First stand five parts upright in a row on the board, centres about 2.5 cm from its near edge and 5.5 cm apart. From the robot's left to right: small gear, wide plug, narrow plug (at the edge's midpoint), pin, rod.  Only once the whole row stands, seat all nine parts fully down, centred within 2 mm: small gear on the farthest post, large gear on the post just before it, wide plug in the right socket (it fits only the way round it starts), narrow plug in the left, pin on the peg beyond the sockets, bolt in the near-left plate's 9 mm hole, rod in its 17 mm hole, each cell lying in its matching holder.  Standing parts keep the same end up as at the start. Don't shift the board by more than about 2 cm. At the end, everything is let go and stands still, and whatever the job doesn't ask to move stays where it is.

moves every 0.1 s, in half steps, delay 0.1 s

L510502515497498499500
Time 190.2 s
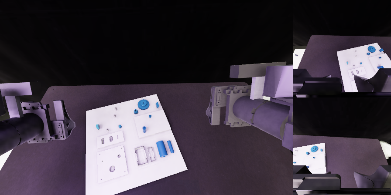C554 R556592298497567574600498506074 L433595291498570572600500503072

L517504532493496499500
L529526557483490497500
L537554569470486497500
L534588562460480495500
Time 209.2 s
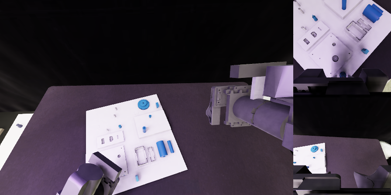C554 R556592298497567574600498506074 L464641249523589540586501449035

L502498504
L501488502504502498500
L500480500505502497500
L500474500509502496500
L498474496508500494500
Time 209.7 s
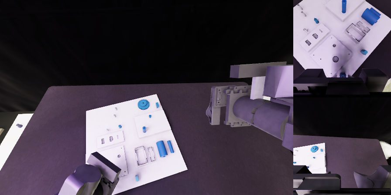C554 R556592298497567574600498506074 L464639250524587543586501449035

L499466498505502497500
L500460500
L505458529498500501500
L511454561502498499500
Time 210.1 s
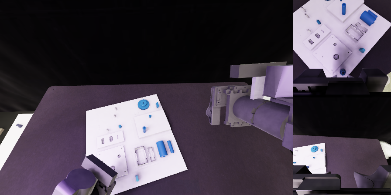C554 R556592298497567574600498506074 L463636249525587543586501449035

L511468592498494501500
L509480613495492503500
L512484627492490502500
L513484631492488502500
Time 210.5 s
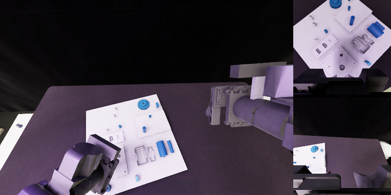C554 R556592298497567574600498506074 L464633263520589542589502455035

L513486631492486502500
L513486631492486502500
L508490629490484502500
L507494627488482503500
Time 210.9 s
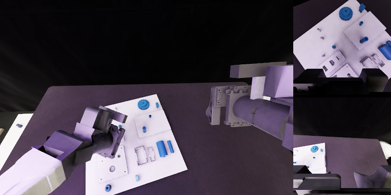C554 R556592298497567574600498506074 L467632284515591538592501461035

L505500617490484502500
L502506607494486501500
L498516576496488502500
L496524553496490502500
